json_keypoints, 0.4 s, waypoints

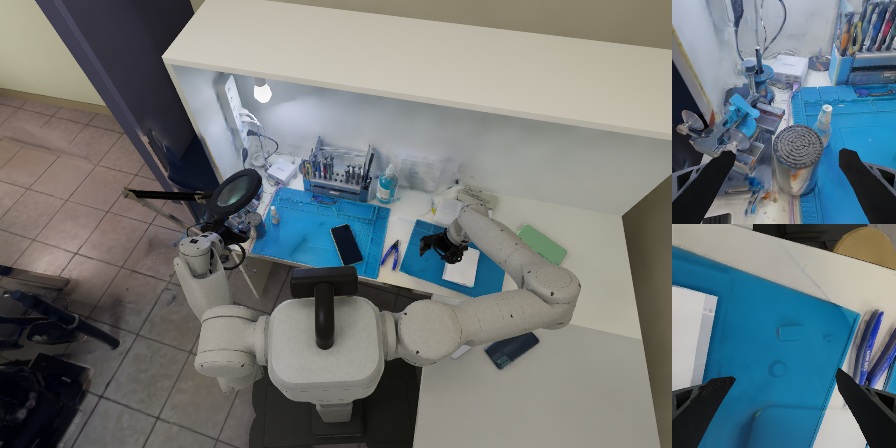R 362 -353 56, 6 27 -96, 12 95 27, 82. L 465 294 163, 79 -23 -57, -29 -96 -2, 82. Camera -200 -25 1215, 52 0 -85, -4 -100 -2
{"right": {"points": [354.8, -385.1, 171.8, 356.2, -401.5, 42.6, 368.6, -304.6, 70.3]}, "left": {"points": [370.3, 321.4, 230.9, 450.3, 244.9, 161.9, 480.4, 342.5, 164.2]}}

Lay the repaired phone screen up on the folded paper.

{"right": {"points": [402.6, -211.9, 181.3, 409.4, -246.4, 55.7, 398.5, -145.7, 69.0]}}
